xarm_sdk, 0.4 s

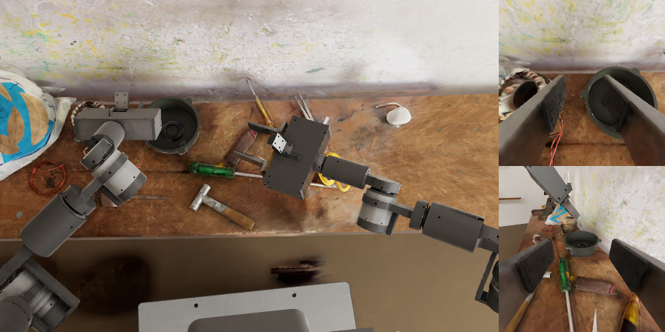R 496 -37 150, 48 84 -25, 86 -50 -1, 64. L 605 213 130, 64 -5 -77, -9 -100 -1, 38. Camera 76 0 1195, 33 -3 -94, -10 -100 0
right.set_servo_cartesian([496.0, -37.4, 149.7, -176.6, -75.8, 56.6])
right.set_gripper_position(629)
left.set_servo_cartesian([605.1, 213.2, 130.3, -179.0, -39.9, -5.9])
left.set_gripper_position(377)

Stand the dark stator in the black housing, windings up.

right.set_gripper_position(631)
left.set_servo_cartesian([622.6, 307.9, 134.5, -179.0, -31.6, 12.0])
